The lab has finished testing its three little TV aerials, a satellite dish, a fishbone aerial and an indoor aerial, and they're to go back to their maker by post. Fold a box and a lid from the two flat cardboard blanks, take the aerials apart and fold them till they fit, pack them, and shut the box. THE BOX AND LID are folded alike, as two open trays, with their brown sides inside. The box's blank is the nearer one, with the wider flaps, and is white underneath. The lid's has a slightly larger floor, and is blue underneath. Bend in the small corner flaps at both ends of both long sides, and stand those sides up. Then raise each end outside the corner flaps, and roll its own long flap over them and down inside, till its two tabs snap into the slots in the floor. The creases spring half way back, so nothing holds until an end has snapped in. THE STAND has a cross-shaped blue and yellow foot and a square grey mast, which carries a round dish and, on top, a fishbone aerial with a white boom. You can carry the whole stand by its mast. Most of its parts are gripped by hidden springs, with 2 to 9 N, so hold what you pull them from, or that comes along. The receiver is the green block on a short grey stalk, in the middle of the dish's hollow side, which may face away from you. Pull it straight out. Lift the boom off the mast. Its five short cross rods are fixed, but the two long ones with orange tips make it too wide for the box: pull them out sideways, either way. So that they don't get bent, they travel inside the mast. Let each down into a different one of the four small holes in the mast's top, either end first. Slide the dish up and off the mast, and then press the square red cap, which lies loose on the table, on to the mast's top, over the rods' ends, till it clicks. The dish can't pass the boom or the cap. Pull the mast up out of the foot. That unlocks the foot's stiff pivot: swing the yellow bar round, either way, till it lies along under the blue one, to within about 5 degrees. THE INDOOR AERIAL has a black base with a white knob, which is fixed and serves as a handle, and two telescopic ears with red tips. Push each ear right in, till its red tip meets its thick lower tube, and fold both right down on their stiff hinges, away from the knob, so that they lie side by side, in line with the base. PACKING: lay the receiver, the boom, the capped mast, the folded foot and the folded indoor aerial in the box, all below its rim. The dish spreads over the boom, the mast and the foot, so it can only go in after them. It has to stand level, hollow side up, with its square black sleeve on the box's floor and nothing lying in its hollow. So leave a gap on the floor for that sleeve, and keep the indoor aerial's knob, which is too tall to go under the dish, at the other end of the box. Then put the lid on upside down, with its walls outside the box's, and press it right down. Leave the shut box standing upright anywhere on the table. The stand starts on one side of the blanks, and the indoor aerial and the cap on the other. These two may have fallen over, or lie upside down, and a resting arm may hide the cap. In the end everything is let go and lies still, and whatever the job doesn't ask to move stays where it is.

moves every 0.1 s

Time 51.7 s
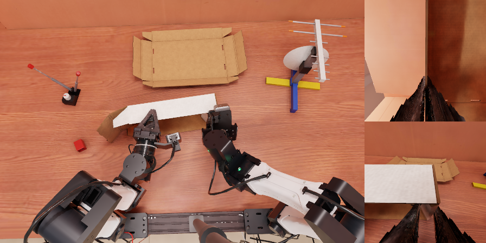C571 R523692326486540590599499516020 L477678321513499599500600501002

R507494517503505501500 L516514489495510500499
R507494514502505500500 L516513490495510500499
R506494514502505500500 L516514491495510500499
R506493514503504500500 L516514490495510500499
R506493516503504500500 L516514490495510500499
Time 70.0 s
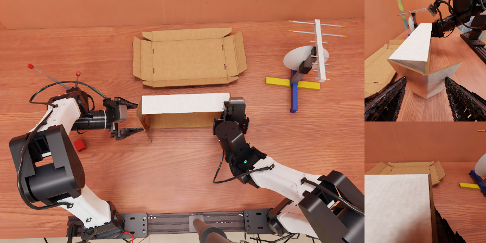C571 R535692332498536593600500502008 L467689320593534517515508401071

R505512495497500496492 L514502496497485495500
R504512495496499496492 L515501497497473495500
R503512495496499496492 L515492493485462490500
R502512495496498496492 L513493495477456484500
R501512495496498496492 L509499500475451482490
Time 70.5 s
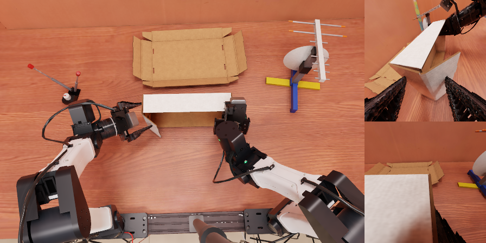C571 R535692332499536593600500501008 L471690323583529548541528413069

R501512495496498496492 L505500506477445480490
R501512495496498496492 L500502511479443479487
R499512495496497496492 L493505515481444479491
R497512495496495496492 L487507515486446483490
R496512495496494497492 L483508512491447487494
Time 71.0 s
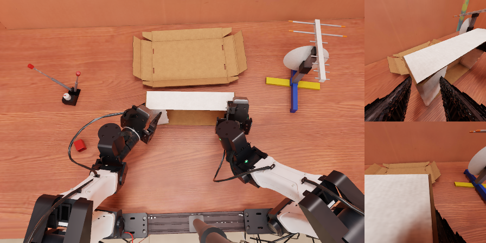C571 R538692333503536593600500497008 L476688327546527585586509450051

R495512495496492496492 L479508509494446490494
R494513494496491496492 L477508506497446492500
R493513493495490496492 L476506504498459495500
R492513493495490496492 L475501504500471496500
R492513494495490496492 L476496504502481497500
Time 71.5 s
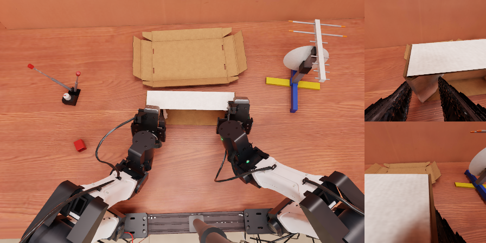C571 R538692333501536593600500499008 L476692328510531595599504488046

R492513493495491496492 L479494504503486498500
R492513493495492496492 L481493504503488498500
R493513493496492496492 L483493504503489499500
R493513493496492496492 L484493504503490499500
R493513493495492496492 L484493504503490499500
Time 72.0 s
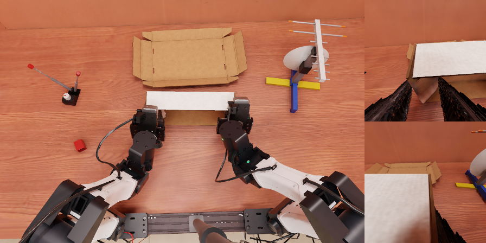C571 R538692333500536593600500500008 L475692328507531595600503492046

R493513493495492496492 L485493504503491499500
R492512494496492496492 L485493504503491499500
R492512494496492496492 L485493504502491499500
R493513493495492496492 L485493504502491499500
R493513493495492496492 L485492504503491499500
R493513493495492496492 L485492504503491499500
R492512493496492496492 L485492504503491499500
R492512494496493496492 L485492504503491499500
R493513493495493496492 L485492504503491499500
R494513493495493496492 L485492504503491499500
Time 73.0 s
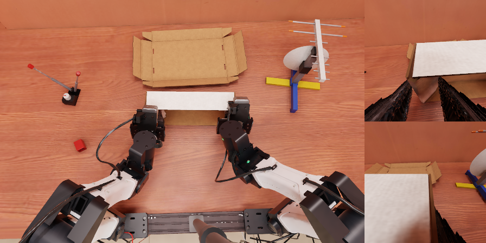C571 R538692333500536593600500500008 L474692328506531595600503492046

R493512494496493496492 L485492504503491499500
R493512494496493496492 L487492503503492499500
R493512494496493496492 L490492503503493499500
R494513494495493496492 L492493502503495499500
R494513494495493496492 L494493502502496499500
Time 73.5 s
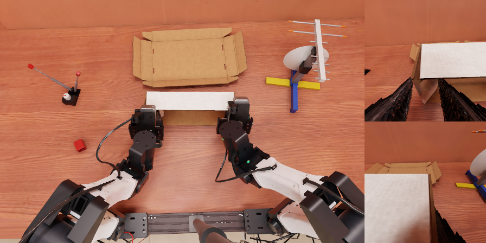C571 R538692333500536593600500500008 L473692328503531595600503496046

R493512494496493496492 L494494502502496499500
R493512494496493496492 L494493502503496499500
R493513493495493496492 L494493502503497499500
R493513493495493496492 L494494502502497500500
R493512493496493496492 L494494502502497499491
R494512493496493496492 L494494502502497499491
R494512493496493496492 L494494502502497499486
R495513492496494496492 L494494502502497499490
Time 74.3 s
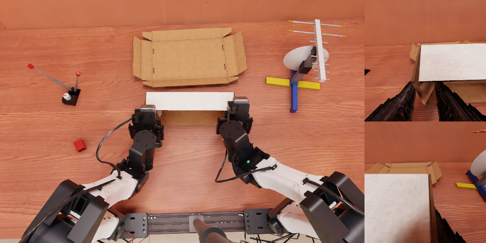C571 R537692333499536593600500501008 L473692328503530595600503496031

R495513491496494496492 L494494502502497500487
R496513491495494496492 L494494502502497500491
R497513491495495496492 L494495504502497500495
R496511492496495496492 L495495507502497500500
R496512491496495496492 L495495510502497500500
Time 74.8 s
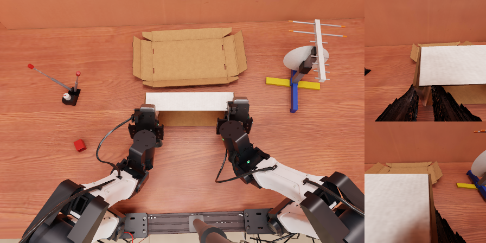C571 R537692333499536593600500501008 L472691329502530595600503497020

R496512491496495496492 L496495512502498500500
R496512491496495496492 L496497508501498500495
R496512490496495496492 L497498505501499500495
R496512490496495496492 L497499503501499500493
R496512491496495496492 L497499503500499500494
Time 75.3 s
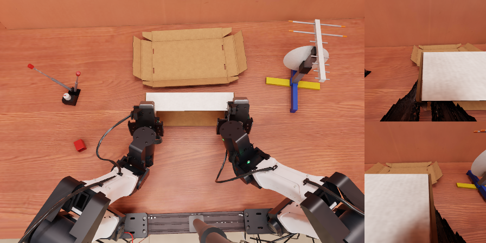C571 R537692333499536593600500501008 L472690330501529596600502499014

R496512491496495496492 L497499503
R495512491496494496492 L498499503
R495512491496494496492 L498499503
R495512491496495496492 L498499503
R496512491496495496492 L498499503
R496512491496495496492 L498499503
R495512491496495496492 L498499502
R495512491496495496492 L498499502
R495512491496495496492 L498499502
R495512491496494496492 L498499502501500501488
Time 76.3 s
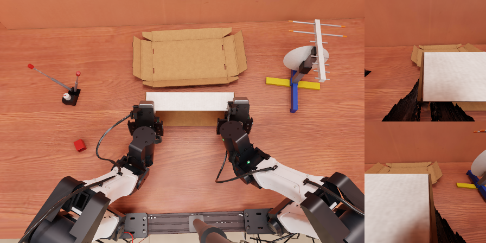C571 R537692333499536593600500501008 L472690331500529596600501499010

R495512491496494496492 L498499502501500501488
R495512491496494496492 L500500501500500501493
R496512491496495496492 L500500501500500501493
R496512491496495496492 L500499501501500501493
R495512491496495496492
R495512491496495496492
R495512491496494496492
R495512491496494496492
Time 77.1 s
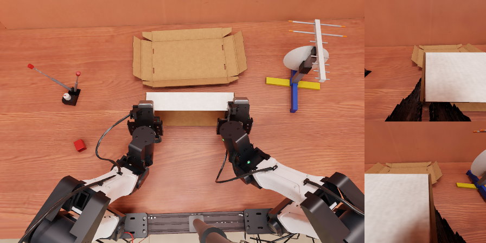C571 R537692333499536593600500501008 L471690331500529596600501499008

R495512491496494496492
R495512491496495496492
R495512491496495496492
R495512491496495496492
R495512491496494496492
R495512491496494496492
R495511492496494496492
R495511492496494496492
R495506503487494497492 L498496507491498501493
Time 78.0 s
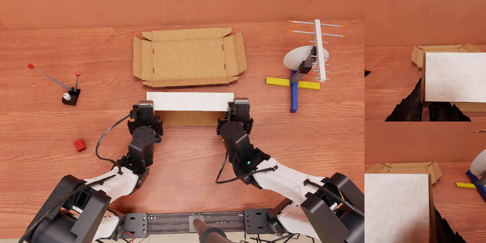C571 R538692332500537593600500500008 L472690331500530595600501499008

R495500515478494498492 L498493514482497501493
R492494524474492500492 L496488517478496500493
R489490527474492502492 L494487517478496500493
R484492522475492503492 L490489514478496500493
R479492517477493503492 L487490512479496500493
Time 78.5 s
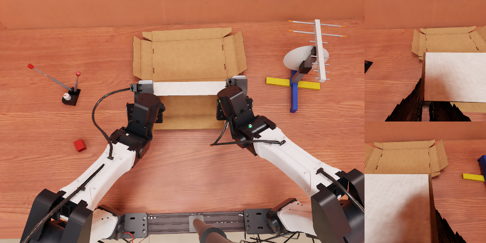C571 R536693339497571570600501503008 L470689336496564577600503503008

R476495510478495502492 L483496508479497499493
R474498505478496501492 L481500505479498498493
R472500502478496501492 L479503503478499497493
R473501501478498501492 L478504502478499498493
R472502500479498502492 L477504502478499498493
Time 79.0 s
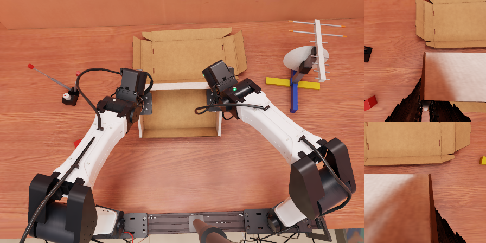C571 R528696337497593537600502504008 L462692335496589546600503502008

R473502500479498502492 L477506501478498498493
R473507498479498501492 L477510499478498498493
R472511497479498501492 L477515497478497498493
R472516494478499501492 L477521494477497498493
R473519493478499501492 L478524492477497498493
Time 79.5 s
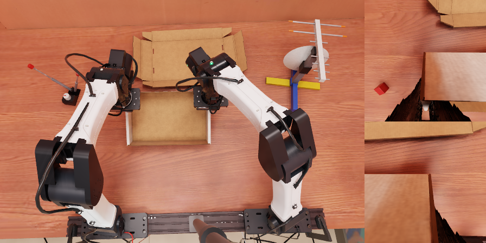C571 R519702332499600499600501503008 L453699332498600509600502501008

R474521492478499501492 L478526491477497498493
R474522491478499502492 L478526490477497499493
R474522491478500502492 L479526490476497499493
R475522491478500502492 L479526489476497499493
R480520497486499502492 L485523493484496500493
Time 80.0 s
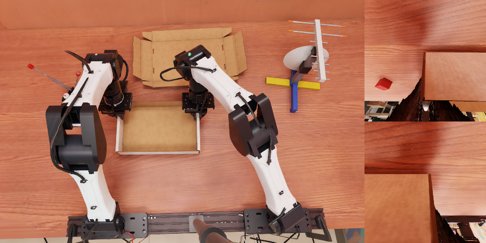C571 R512711326500594465600500502008 L446710327500597475600500500008

R486518501494499503492 L490519497492496500493
R492512503500499503492 L495513500498496501493
R494510505502499502492 L497511501500496501493
R495508505 L498509500500496501493
R496506503 L499508497498496501493
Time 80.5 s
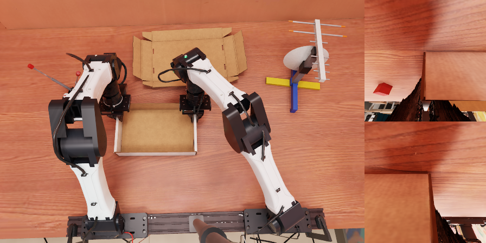C571 R509717325500592460600501501008 L443715327500595470600500500008

R497505502 L499507496498496501493
R497505502 L499507496498496501493
R497505502 L499507496498496501493
R497505502 L499507496498496501493
R497505502 L499507496498496501493
R497505502 L499506496498496501493
R497505502 L499506496498496501493
R497505502 L499506496498496501493
R497505502 L499506496498496501493
R497504502 L499506496498496501493
R497504502 L499506496498496501493
R497504502501499501514 L499506496498496501514
R497504502501499501507 L499505496498496501508
R497503502 L500504494497496500505
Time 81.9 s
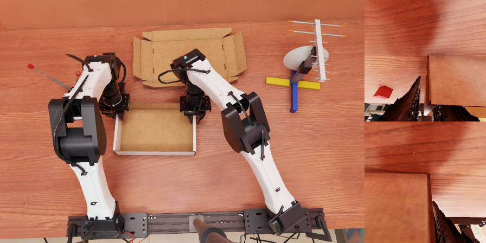C571 R510718325500591459600501503016 L442717329499596472600502502017

R496499504 L504500491496498499500
R497498504 L505499491497499498500
R497498504 L505499491497499498500
R498497503 L505499491497500498500
R498497503501501500515 L505499491497500498514
R498497503501501500515 L505499491497500498514
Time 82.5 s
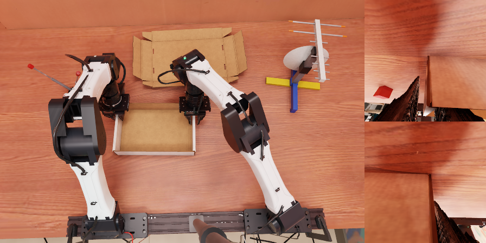C571 R509719324500591458600502504025 L441717328498596472600503503026

R497498504502501501507 L506499491497499498507
R497496505503501501500 L507499492497500498500
R497496504502501501500 L507498493497500498500
R497496504 L507498494497500498500
R497496505503501501515 L507498494498500498516
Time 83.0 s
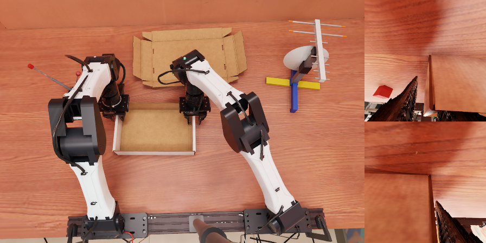C571 R509719324500591458600502504033 L441717328498596471600503503034

R497496505503502501515 L507498494498500498516
R497496504502502501508 L507498494498500497507
R498495503 L507498494498500497500
R498495504 L507498494497500498500
R497496505503501501500 L507498494497500498500
R496482507506501503500 L507484497502500498500
R495468508509502505500 L507470500507500498500
R494454510512502507500 L507456503512501498500
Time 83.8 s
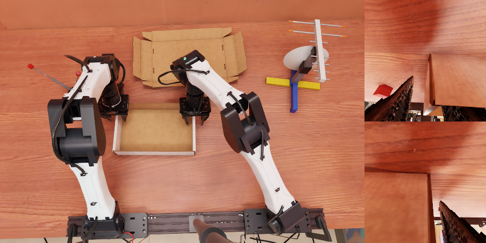C571 R509718324500591459600502504044 L441715328498596473600503504045

R492441513515502509500 L507445506516501498500
R491436515517502510500 L507442508517501498500
R492437514516502510500 L507446506516501498500
R509446510524503506500 L507450496515507492500
R526452509533504503500 L507450488516514486500
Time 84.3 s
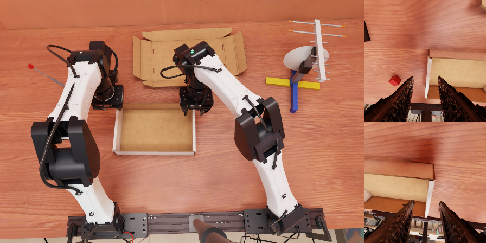C571 R509703328490597478599511506044 L440697330498600493600502503045

R545453503539506498500 L507451478519522480494
R555456502541508495500 L510453474522529477494
R560464502541510492500 L515456471525534478493
R562469502540511491500 L518457472528537479495
R567474503538511492500 L520458473531538483494
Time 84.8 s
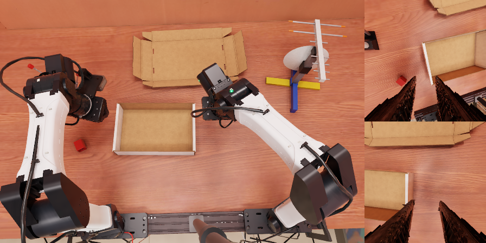C571 R527693327492595531600506507044 L437682320520596519595486474034

R572477504537511493500 L520458475534538486500
R577484503535510494500 L521458475536537490495
R578490501533508495500 L520457476538536493500
R578496498531506495500 L521468485529528494500
R576498496529505494500 L521478493519521495500
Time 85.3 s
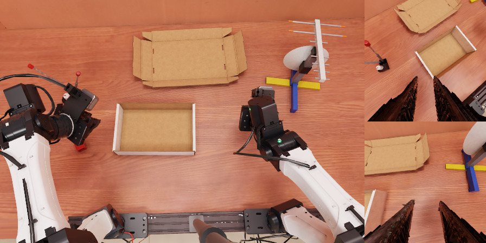C571 R557692328501568573600503496044 L438670312535583544580497441029

R571502496528503494500 L520488498510514495500
R566505497528501495500 L517491498507509495500
R560512501521499496500 L515492497505507495500
R555519505514497496500 L515492497504506494500
R547526515510496498505 L514492497504505494500
